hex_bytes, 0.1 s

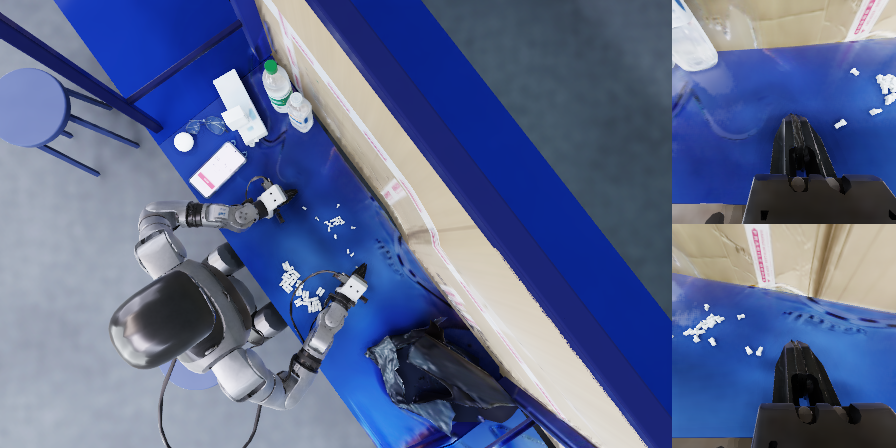R 76 975 -65, 51 43 74, 82 1 -57, 0. L -117 990 142, 73 49 47, 53 2 -85, 0. Camera 1003, 0 100 5, 100 0 0

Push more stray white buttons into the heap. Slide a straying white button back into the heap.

800800800800800800FFF7FD7E47F98128047F4FFF
